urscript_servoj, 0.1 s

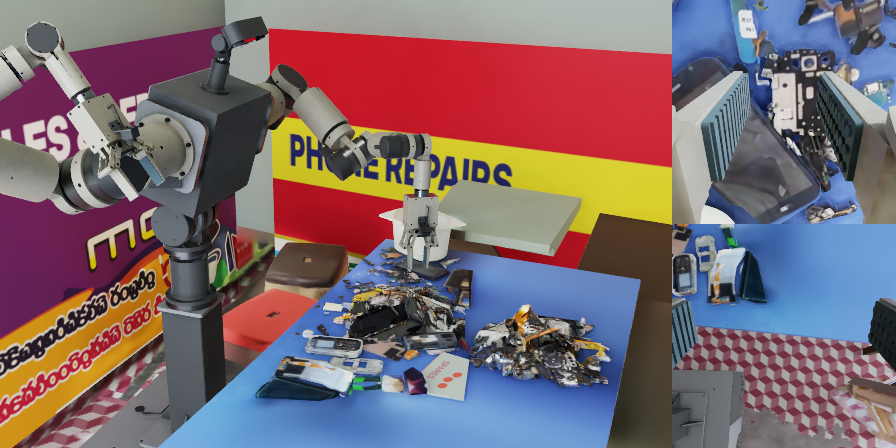R joints 129 30 127 117 128 -93 -138, 176 -513 424, 57 4 -82, 3 -100 -3, 76. L joints -159 -106 139 -57 -31 100 5, 493 198 51, 0 -5 -100, -82 -56 3, 34. Camera 932 -1612 833, -32 88 -34, 94 35 0
servoj([2.2567, 0.5291, 2.2222, 2.0388, 2.2319, -1.6272, -2.4166]) # right
rq_move(0) # right
servoj([-2.7712, -1.8447, 2.4189, -0.9975, -0.5404, 1.7422, 0.0865]) # left
rq_move(140) # left

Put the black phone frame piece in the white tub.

servoj([-2.7840, -1.9081, 2.4689, -0.8596, -0.5249, 1.6871, 0.1289]) # left
rq_move(138) # left
